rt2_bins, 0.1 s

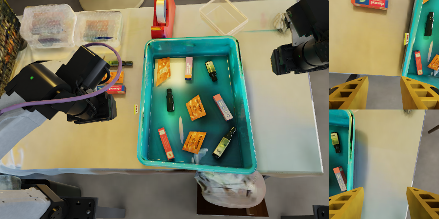R 365 -221 191, 36 6 -93, 16 -99 0, 52. L 232 244 197, 19 -3 -98, 12 -99 6, 38. Camera -1 0 846, 34 12 -93, 4 -99 -12

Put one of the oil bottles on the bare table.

0 132 138 123 128 128 130 117 126 120 123 128 131 130 151
